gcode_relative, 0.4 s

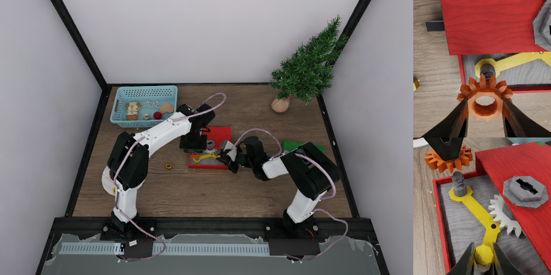R 283 -43 50, 34 82 -47, 92 -38 0, 15. L 286 59 96, 0 -1 -100, -7 -100 1, 29. Camera -168 -8 952, 52 2 -85, 0 -100 -2

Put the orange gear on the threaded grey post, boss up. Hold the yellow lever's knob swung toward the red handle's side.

T1 G91 G1 X0.1 Y-0.4 Z0.0 A0.0 B0.0 C0.0 S11.2
T2 G91 G1 X0.3 Y-0.3 Z0.0 A0.1 B0.1 C0.0 S25.5
